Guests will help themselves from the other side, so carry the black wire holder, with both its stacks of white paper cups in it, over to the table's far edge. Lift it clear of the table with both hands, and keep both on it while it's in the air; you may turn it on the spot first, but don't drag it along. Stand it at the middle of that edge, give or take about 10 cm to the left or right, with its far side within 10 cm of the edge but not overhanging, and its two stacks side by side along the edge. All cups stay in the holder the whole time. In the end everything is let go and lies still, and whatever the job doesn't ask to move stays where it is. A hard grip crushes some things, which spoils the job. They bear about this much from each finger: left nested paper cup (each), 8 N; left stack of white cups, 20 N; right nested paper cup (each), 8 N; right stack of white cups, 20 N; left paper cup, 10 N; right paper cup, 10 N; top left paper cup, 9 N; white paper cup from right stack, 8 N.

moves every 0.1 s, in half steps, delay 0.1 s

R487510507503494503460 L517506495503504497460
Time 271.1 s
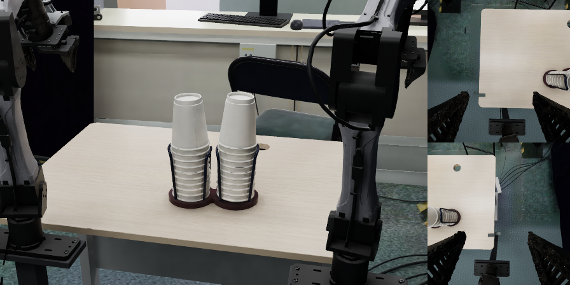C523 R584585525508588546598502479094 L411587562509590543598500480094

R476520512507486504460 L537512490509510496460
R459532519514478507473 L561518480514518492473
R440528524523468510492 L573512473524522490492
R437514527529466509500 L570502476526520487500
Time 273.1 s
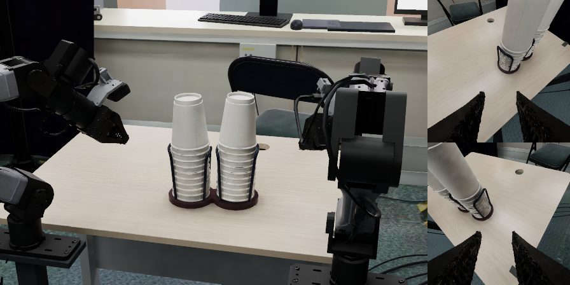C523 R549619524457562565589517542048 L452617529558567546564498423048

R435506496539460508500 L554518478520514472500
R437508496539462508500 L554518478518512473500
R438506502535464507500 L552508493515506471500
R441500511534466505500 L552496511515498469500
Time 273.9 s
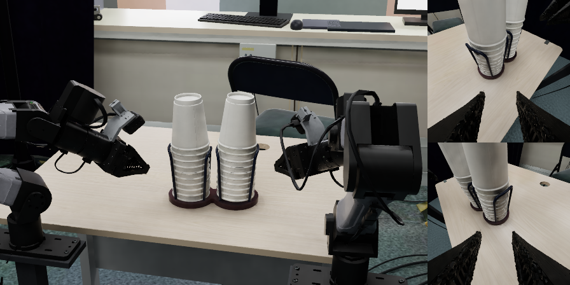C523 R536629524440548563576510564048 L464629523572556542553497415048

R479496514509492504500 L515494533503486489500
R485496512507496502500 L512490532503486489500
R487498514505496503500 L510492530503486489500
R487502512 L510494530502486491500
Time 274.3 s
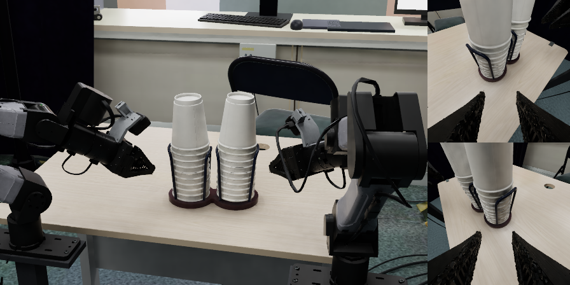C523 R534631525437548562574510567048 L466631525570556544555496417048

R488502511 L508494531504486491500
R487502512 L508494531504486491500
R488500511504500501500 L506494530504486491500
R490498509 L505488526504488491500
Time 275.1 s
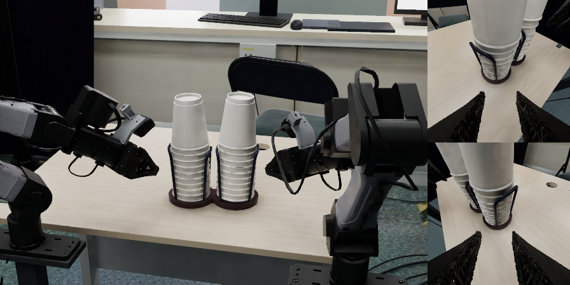C523 R532633527437548561574511567048 L467633529568556547559495419048

R494494502 L502484514504492493500
R494494502 L504484514504492493500
R494494502 L504486514504492493500
R494494502 L504486514504494493500
R494494502 L504484514504494493500
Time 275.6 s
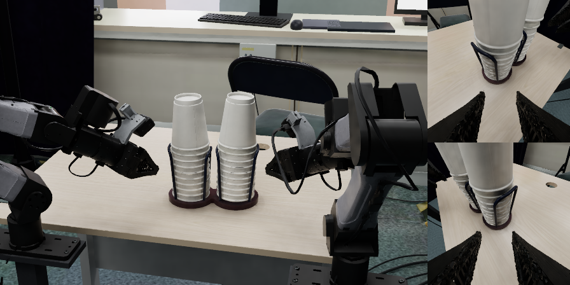C523 R532633527438548561574511567048 L467633529568556547560496420048

R494494502 L503484512504494493500
R496496499 L503484512504494493500
R498496499 L503484512504494493500
L503484512504494493500
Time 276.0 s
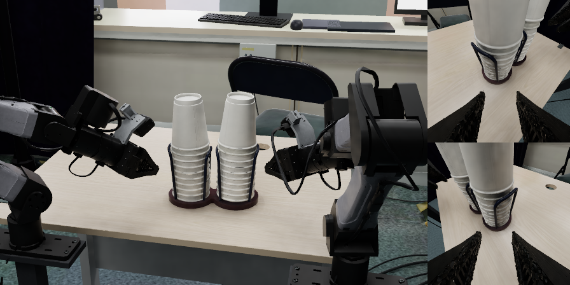C523 R532632528437547562574510567048 L467633529568556548560496420048

L503484512504494493500
L503486510502494493500
L502488508502496493500
L502492506
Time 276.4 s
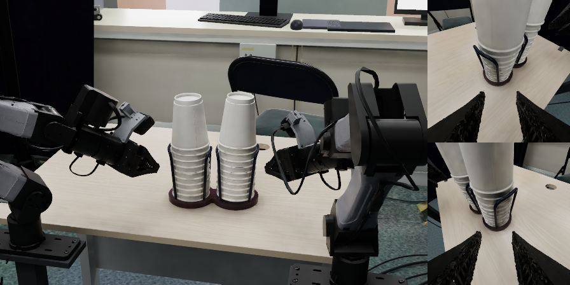C523 R532632528437547562574510567048 L467632530568555549561496421048

L501494504
L501498504
hold
hold
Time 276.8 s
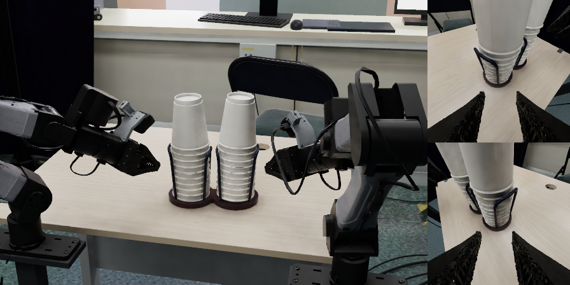C523 R532632528437547562574510567048 L468631530568554550561495421048

hold
hold
hold
hold
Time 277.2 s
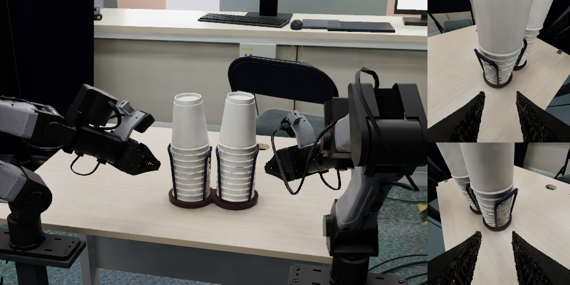C523 R532632528437547562573510567048 L468631531569553550561495421048

hold
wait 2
R487518512 L513520509499502502500
R473534522498498501500 L526540520499506502500
R463524541500500500500 L541536531500506500500
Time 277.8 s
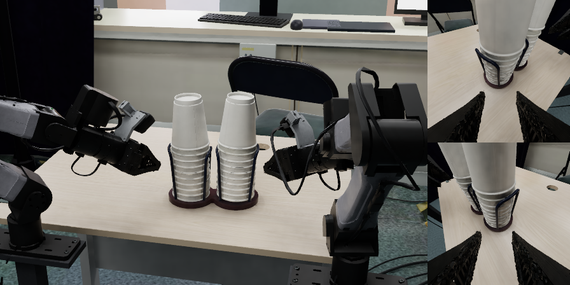C523 R530633527435546560572511569048 L468633532567554551563495422048

R471504557508504498500 L549512531505508495500
R485480560516508498500 L554476523509510485500
R489468561518510499500 L553456521512512482500
R488468559516510498500 L553454519511512485500
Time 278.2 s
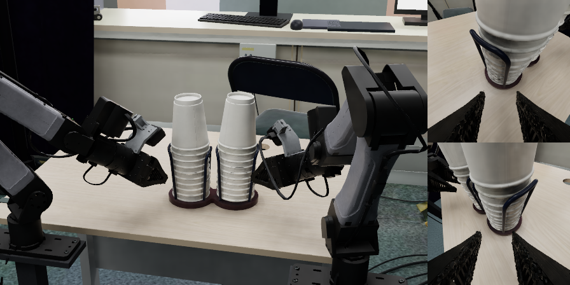C523 R524638530433548556570514570048 L471642537564559550565496424048

R490470550514508498500 L547458515509512487500
R494476547512508497500 L545460513508510490500
R493478545510508497500 L540464510506510490500
R494480541509508496500 L535468507504510493500
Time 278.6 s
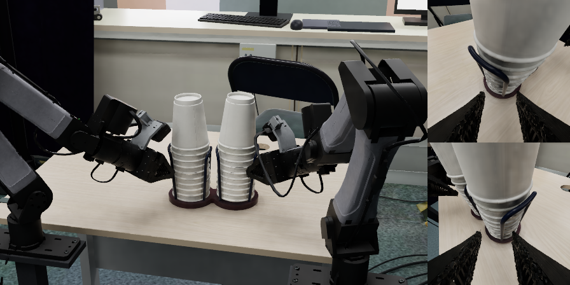C523 R522637533433546558570513570048 L475640539565556551564495423048

R499480535510508497500 L530470505504510493500
R504482532510508497500 L525472502505510495500
R507486527507508496500 L520480499503508495500
R507494521505508495500 L516486498501508498500
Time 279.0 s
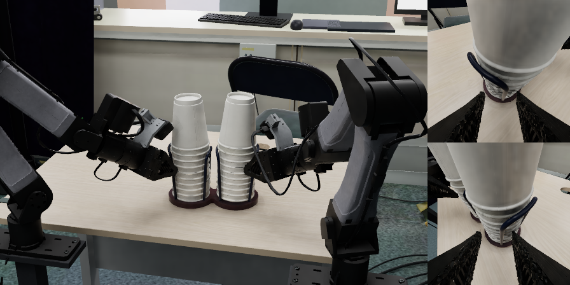C523 R521636535433546559570512570048 L476639540566555552564495423048

R509498518503508495500 L512492497501506498500
R510502514501508496500 L509496496500506500500
R509502512501506496500 L507500494
R509502512501506496500 L507500494
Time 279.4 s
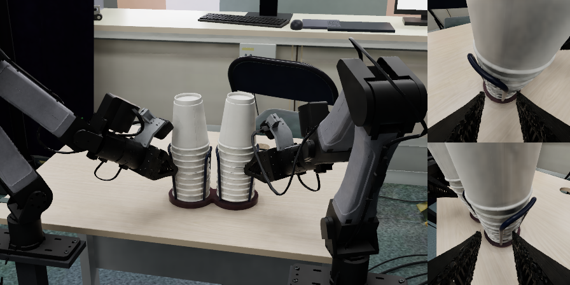C523 R521637535433546559570512570048 L476639540566554552564495423048

R509502512501506496500 L507500494
R509502512501506496500 L507500494
R507502513501506496500 L507500494
R507502511501506496500 L507500494
R507502511501506496500 L507500494
R504502509 L507500494
R504500509 L507500494
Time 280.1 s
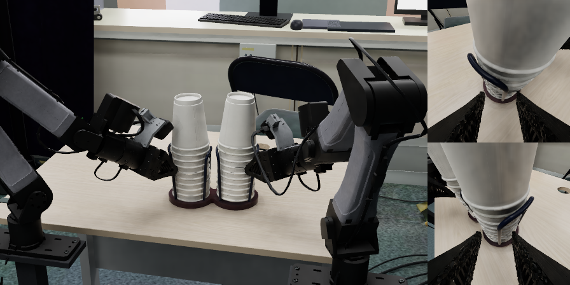C523 R522637535435546560571511569048 L476639540566554552564495423048

R502500508 L507500494
R502500506 L507500494
R502500506 L507498494
R502500506 L507498494
R502500506 L507498496
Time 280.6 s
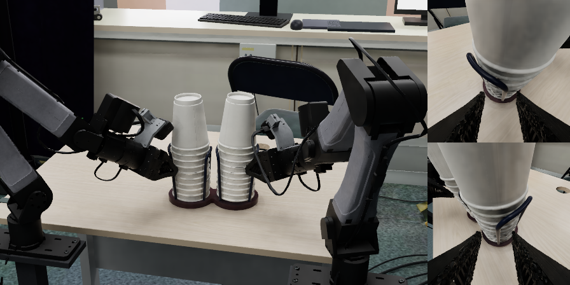C523 R522637536435546560572511569048 L476639540566554551564495423048

R502500506 L505498497
R502500506 L505498497
R499498504 L505496497
R499498504 L505496497
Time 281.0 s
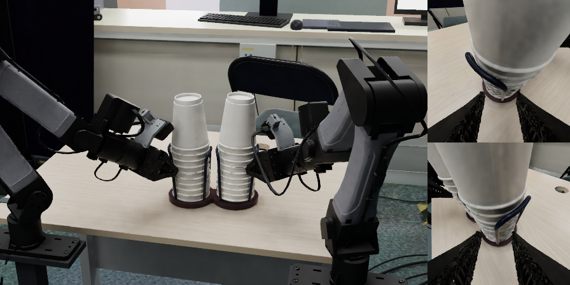C523 R522637536436547561573511568048 L476639540566555551563495423048

R499498502 L505496497
R499498502 L505496497
R497498503 L505496497
R497498503 L505496497
R497498503 L506496498
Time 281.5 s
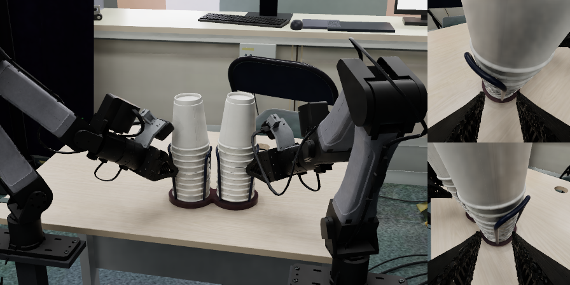C523 R522637536436547561573510568048 L477639540567555551563495422048

R499498502 L504496499
R499498502 L504496499
R499498502 L502496499
R499498502 L502496501
R499498502 L502496501
R495492512 L510488506501500498500
R492488517504500501500 L515482511503498495500
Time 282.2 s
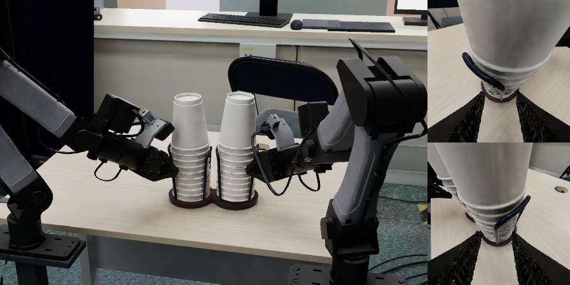C523 R522637536436547561573510568048 L477639539567555550562495422048

R491482521 L520478513503498495500
R494484518 L520474513504500493500
R496482516507500502500 L516474512504498493500
R497484513505500503460 L513480509503498495460
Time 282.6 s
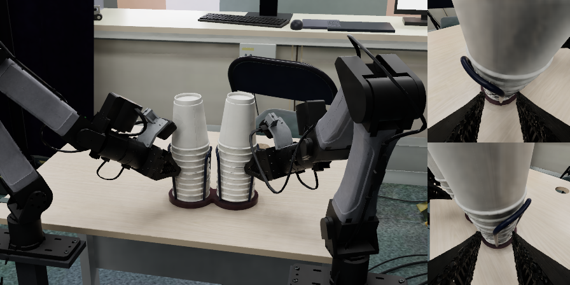C523 R521637537436547561573510568048 L478639540567555550562495422048

R497486511505500503460 L510484508503498495460
R497484511505500503474 L510484508503498495475
R497484511507500502494 L508484508503498495495
R497484511505500503500 L506484509
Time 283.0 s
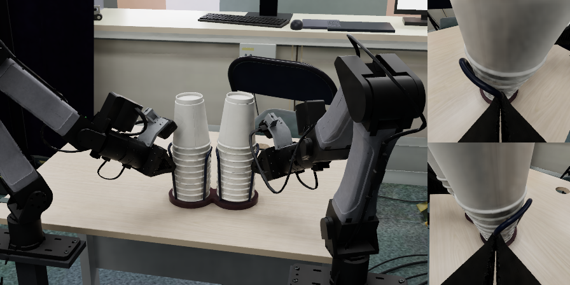C523 R521637537436548561573510568003 L479639540568554549562494421003

R497484511 L506484509
R497484511 L506484509
R497484511 L506484509
R497484511 L506484509
R500488506 L504488507504498499498
R501492502 L501494504
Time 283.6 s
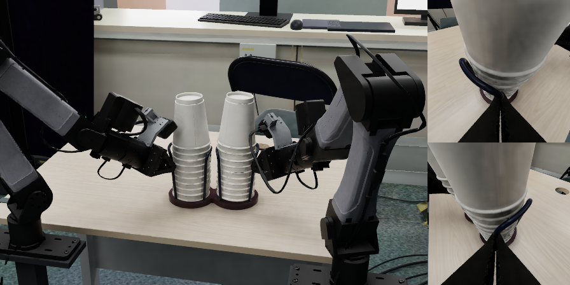C523 R521637538436548561572509568003 L479639540568554550562494422003

R501494496501502502499 L499498502502498501498
R502498491 L494504502
R504500491 L492506500501500502498
R504500491 L494506500
R504500491 L494506500
R504500491 L494506500
R504500491 L494506500
R504500491 L494506500
R502500491 L492506500
R501500496 L492506502
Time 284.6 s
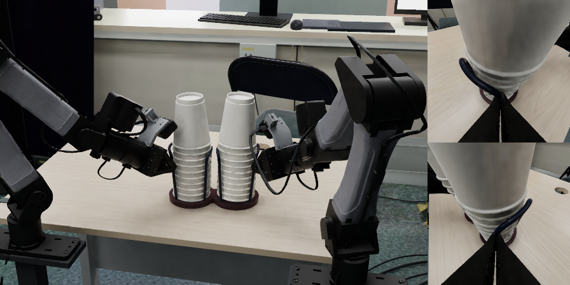C523 R522637537437547561573509568003 L479639540569554549561494421003

L492506502
L492506502
L492506502
L492506502
L492506502
L492506502
R497500497 L492506502
L492506502
L492506502
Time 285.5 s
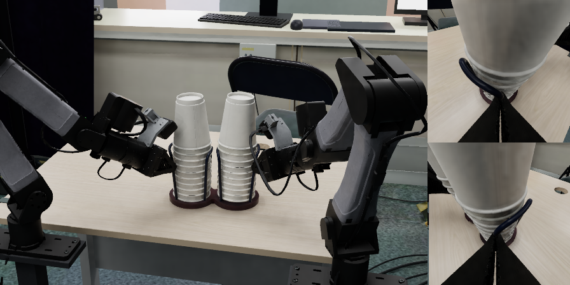C523 R522637537437547562573509568003 L479639540569554549561494421003

R499476498 L492480502
R499450498 L492456502
R498422499 L493426504
R500396508 L495402512503494503498
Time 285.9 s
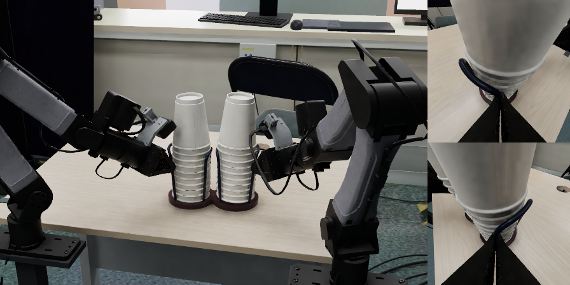C523 R521636535436548560573511568003 L478637538570555546559492420003

R500384525 L495392528505492503498
R498386533 L496394538507492502498
R498400554506500498499 L495408561507494502498
R496412571508502498499 L493420578509498502498
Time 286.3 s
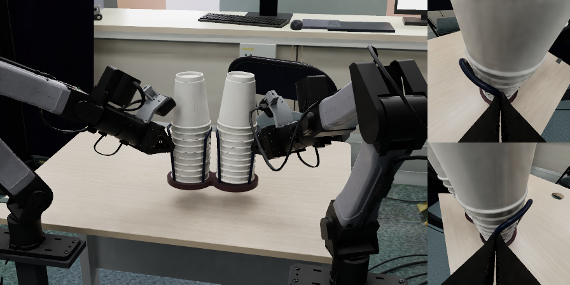C523 R521624537437549560573513567003 L478625540569556545559491420003

R496434565508502500499 L495440569509498502498
R498448571508502500499 L495454578509498502498
R498452579510502499499 L497460585509500502498
R496448596512504499499 L496454602513500501498
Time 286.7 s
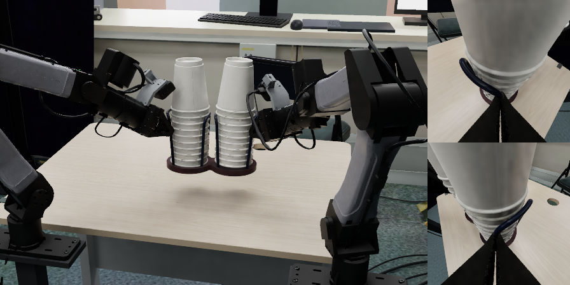C523 R520619545437550559574515565003 L477620549570557543559489420003

R498446604516504498499 L498452612515500500498
R496446604518504497499 L499452614518502499498
R499448606520504497499 L499454616518502499498
R497448608520504499499 L497454616520502499498
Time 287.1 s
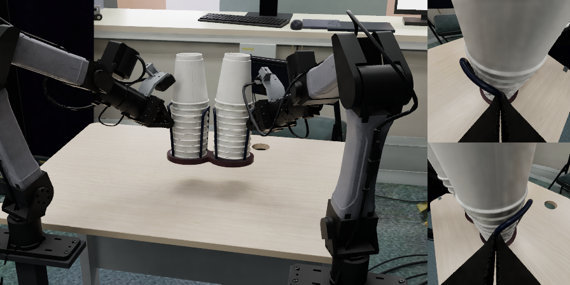C523 R519619557439553559576517563003 L477620562570559540557487419003

R498448610522504498498 L498452620522502498498
R498446610522504498498 L498450618522502498498
R498446612522504498498 L498450620522502498498
R496446613522504496498 L499448622522502498498
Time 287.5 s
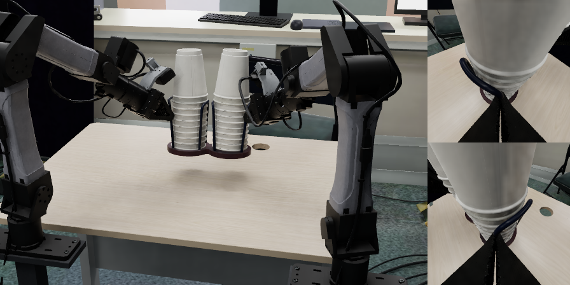C523 R518620570440553560577517561003 L476621576571559538555486418003

R498446610522504496499 L500450620522502496498
R497450608520504497499 L500452618520504497498
R499452606518504497499 L501456615518504497498
R498454604518504497498 L501456614516504498498
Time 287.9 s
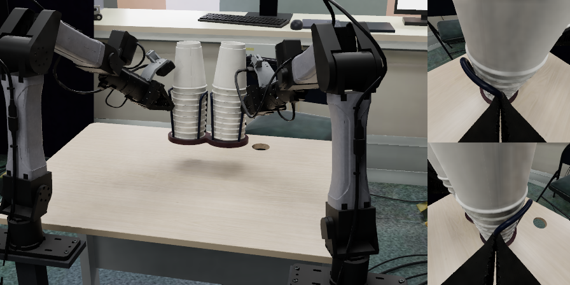C523 R517619584442552563579516559003 L475620591572558538554488417003

R498460602516504498498 L502462611516504498498
R497464600516504498498 L500466610516506498498
R495468599515504496499 L500470610515506496498
R497474598514504496498 L501478607514506496498
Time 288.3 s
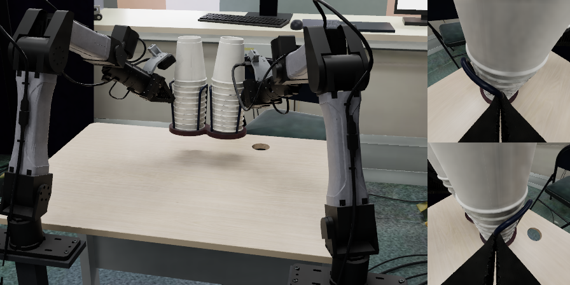C523 R516619598444551565581515557003 L475620606572558537552489415003

R497480598514504496498 L501484605514506496498
R498478573514502496498 L502480580514504496498
R500486554514500496498 L503488559514504496498
R500492541514500496499 L504496547514502496498
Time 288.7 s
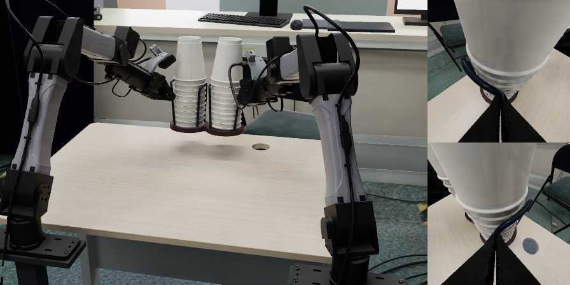C523 R515623609446551567582515555003 L474624619573558535551488415003

R500502539515500496498 L503504545515502496498
R501510535517500495498 L504512540517502495498
R501514535520500497499 L504516538522502496498
R502518532524498496499 L505518536524502496498
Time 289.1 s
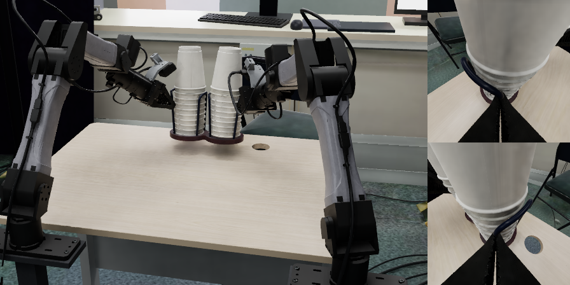C523 R515629610446553565582517554003 L474630620573560533550486415003

R502524531522498496499 L505524534522502496498
R503526528522500496498 L505528534522502496498
R503520528522500496498 L505522534522502496498
R503518528520500497498 L506520531520502497498
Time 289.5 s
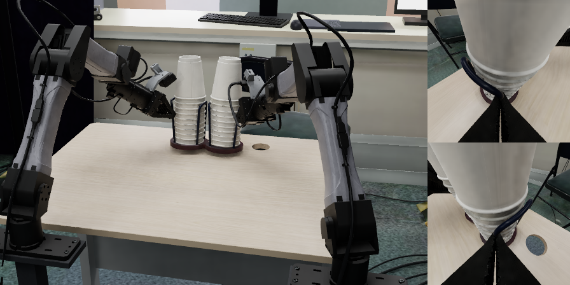C523 R515636611446552566582516555003 L474637621573559534550487414003

R502516524515498496499 L505520528515502496498
R501516520512498497499 L504520524512500497498
R504514514508498498540 L500518516508502498540
R504510507508498498540 L498518509506502498540
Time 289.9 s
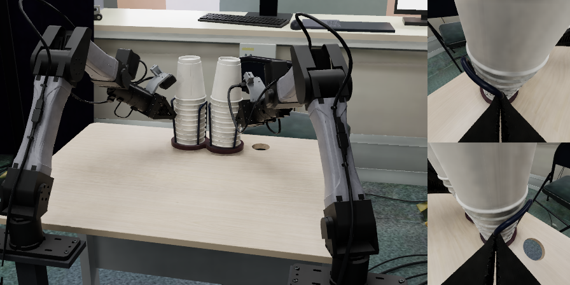C523 R515636613446549569582512556010 L474638623574556537550492414010

R505510505508498498530 L498512507506502498530
R508516498503496497507 L502510499501504498506
R517512487503496495500 L493504489
R527506476502496493500 L483500482
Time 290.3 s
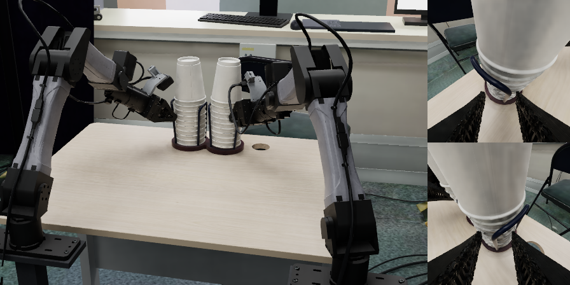C523 R515636613445545571582512556047 L472639624574554540550496414046

R538492455500496492500 L464484466493504496500
R541466450500494492500 L461458461495504495500
R537448451504494493500 L467430459498506492500
R524458467504494493500 L488434464498510492500
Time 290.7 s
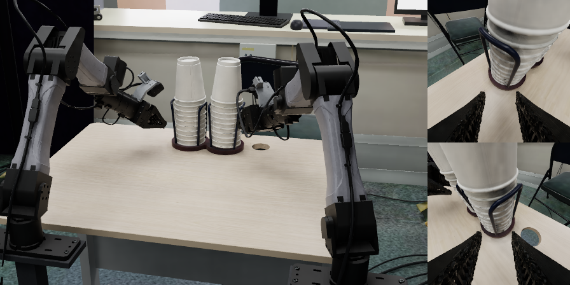C523 R521636607446547570583515554047 L463641622571557541553496415046

R518484464500492492500 L496450462494512491500
R516504467496492491500 L498472459490512492500
R520510464495492489500 L495478456487510491500
R519502468497494488500 L495474458489510490500
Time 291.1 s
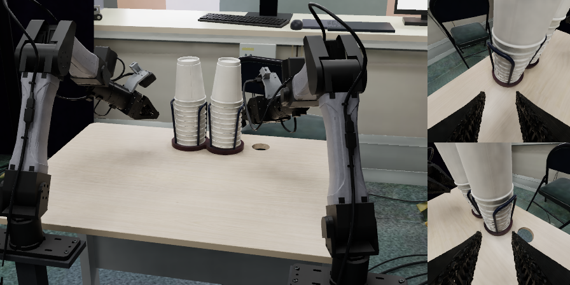C523 R524630603445545570582514555047 L459635620571556542552498415046

R515496471499494490500 L501468463491510490500
R514496474499494490500 L504466466491510490500
R510502477497494490500 L508472467491510490500
R507506488499494490500 L514476474492508492500
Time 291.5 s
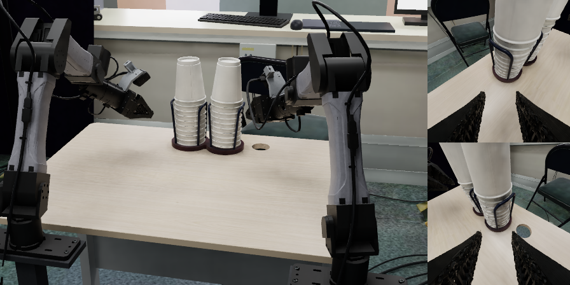C523 R526628600446545571583514555047 L456634618571556542552497415046

R503508497499496490500 L520480482494506491500
R501508498499496490500 L521480486494506491500
R501508498500496492500 L521480486494506491500
R501508498500496492500 L521480486494506491500
R501508498500496492500 L521480486494506491500
R501508498499496490500 L521480486494506491500
R501508498499496490500 L521480486494506491500
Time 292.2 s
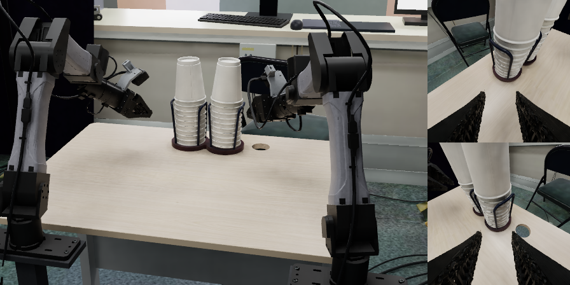C523 R526628600446545571583514555047 L456633618571556542552497415046

R501508498500496492500 L521480486494506491500
R504508499498496492500 L519480487494506491500
R504508499498496492500 L516480490496506493500
R501508498498496492500 L511480495498504494500
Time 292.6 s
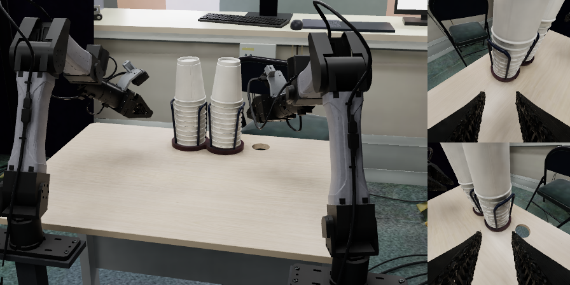C523 R526628600446545571583513555047 L456633617572556541552495414046

R501508498498496492500 L510480497
R502508499498496492500 L508480498
R502508499498496492500 L508480500
R502506499498496492500 L508482500
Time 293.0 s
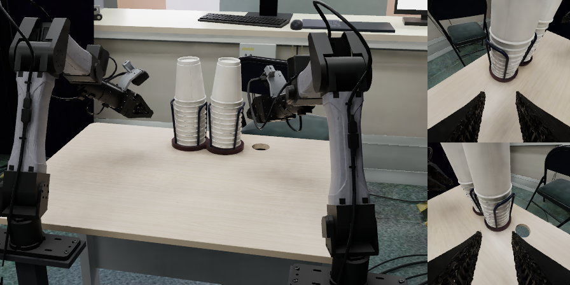C523 R526628600446545571582513555047 L456633616573555539551494414046

R502506499498498494500 L508482500
R502506499500498494500 L508482500
R502506499500498494500 L508482500
R502506499500498494500 L508482500
R502506499500498494500 L506482500
R502506499500498494500 L506486498
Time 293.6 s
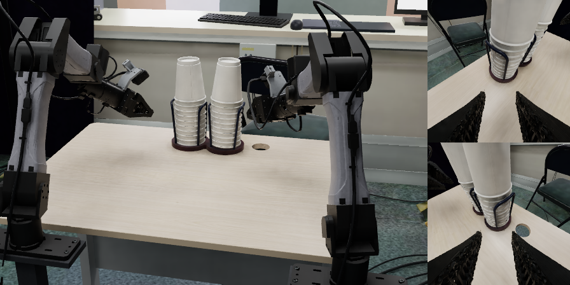C523 R526628600446546571582513555047 L457632617574555539551493414046

R502506499500498494500 L506490498
R502506499 L503496497
R502504499 L503498497
R502506499 L504498499
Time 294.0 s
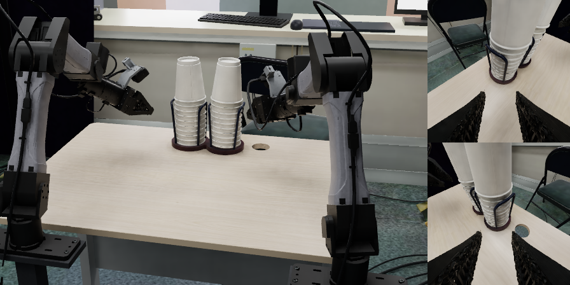C523 R526628600446546571582511556047 L457631617574554539550494414047

R502506499 L504498499
R502504499 L504498499
R502504501 L504498499
R502504499 L504498499
R502504501 L504498499
R502504501
R502504501
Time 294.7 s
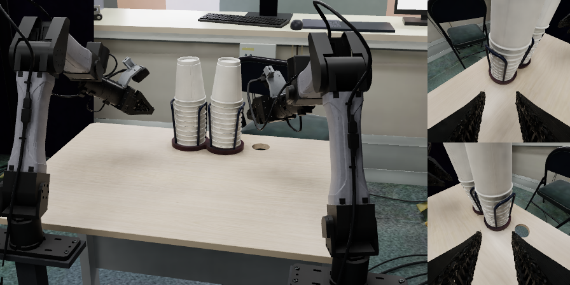C523 R526628600446546570582511556047 L457631617574554539550493414047

R502504499
R502504499
hold
hold
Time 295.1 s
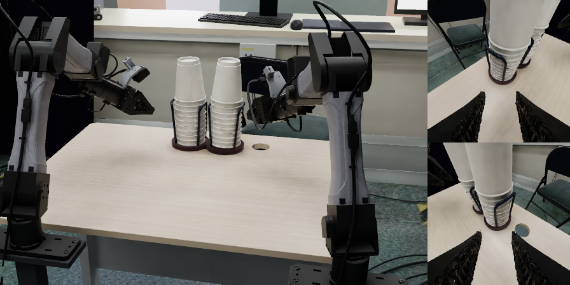C523 R526629600446546570582511556047 L457631617575554539550493414047

hold
hold
hold
R501498504
